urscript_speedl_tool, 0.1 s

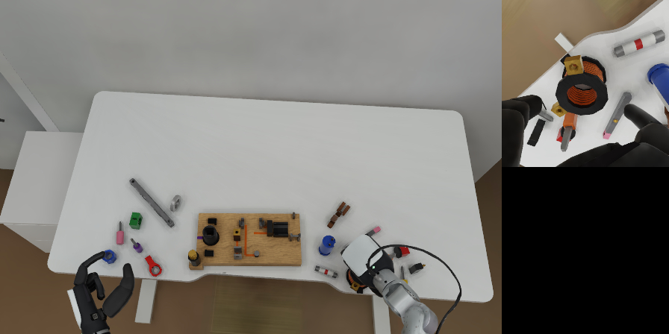R 280 1111 277, 23 96 14, -70 6 71, 87, tips -7 58 198, -16 165 200, -17 98 120, -37 101 116, -58 103 121. L -315 990 262, 40 -2 92, -91 -15 39, 50, tips -6 70 202, -4 135 206, 5 92 124, 26 97 121, 46 101 126. Camera 1193, 0 89 45, 100 0 0

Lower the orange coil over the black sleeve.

speedl(in_tool([0.007, -0.005, 0.012, 0.01, 0.04, -0.01]), a=5) # right
rq_move(4) # right
set_thumb([0.000, 0.000, 0.000]) # right
set_index([0.000, 0.000, 0.000]) # right
set_middle([0.000, 0.000, 0.000]) # right
set_ring([0.000, 0.000, 0.000]) # right
set_little([0.000, 0.000, 0.000]) # right
speedl(in_tool([0.000, 0.000, 0.000, 0.00, 0.00, 0.00]), a=5) # left
rq_move(134) # left
set_thumb([0.000, 0.000, 0.000]) # left
set_index([0.000, 0.000, 0.000]) # left
set_middle([0.000, 0.000, 0.000]) # left
set_ring([0.000, 0.000, 0.000]) # left
set_little([0.000, 0.000, 0.000]) # left
